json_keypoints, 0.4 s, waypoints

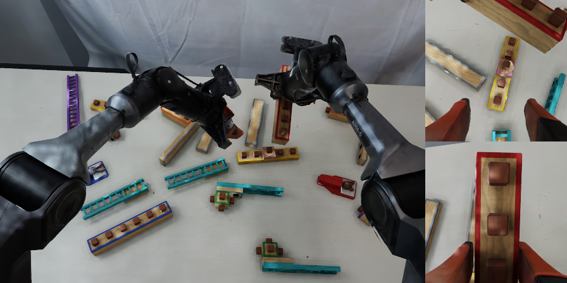R 514 -153 178, 46 8 -88, -10 -99 -13, 31. L 435 -32 166, 22 -62 -75, -93 -37 2, 45. Camera -7 -9 758, 55 3 -83, 5 -100 0
{"right": {"points": [458.8, -162.5, 284.2, 516.5, -128.2, 181.4, 511.6, -178.8, 174.6]}, "left": {"points": [407.8, 41.7, 256.2, 404.6, -44.2, 166.4, 464.9, -20.5, 164.9]}}

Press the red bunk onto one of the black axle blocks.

{"right": {"points": [472.7, -114.7, 270.8, 536.5, -89.5, 171.9, 534.5, -108.9, 167.7]}, "left": {"points": [403.8, 49.2, 261.7, 401.3, -34.7, 169.9, 461.2, -8.3, 167.5]}}
